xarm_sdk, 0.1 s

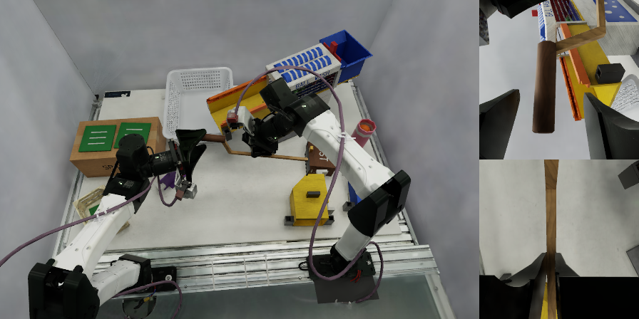R 289 -54 239, 9 63 -77, 99 -15 0, 9. L 300 88 292, 28 -96 -10, -5 9 -99, 65. Camera -141 10 932, 51 -3 -86, -7 -100 -1
right.set_servo_cartesian([289.3, -53.6, 239.3, -180.0, -39.8, 81.6])
right.set_gripper_position(92)
left.set_servo_cartesian([300.5, 87.5, 291.9, -95.7, -1.1, -163.8])
left.set_gripper_position(659)

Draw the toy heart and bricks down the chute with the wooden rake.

right.set_gripper_position(0)
left.set_servo_cartesian([308.0, 79.3, 294.7, -96.1, -2.6, -162.8])
left.set_gripper_position(661)
